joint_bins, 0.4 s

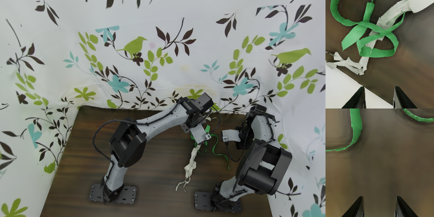R joints -23 92 63 -62 0 -114, 246 -333 79, -1 1 -100, 100 3 -1, 32. L joints -49 114 99 -56 0 99, 299 -116 130, 21 -25 -95, -49 81 -32, 30. Camera -110 17 898, 55 2 -84, 7 -100 2

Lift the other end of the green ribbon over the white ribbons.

142 115 100 143 127 194 84 128 128 128 128 128 128 79
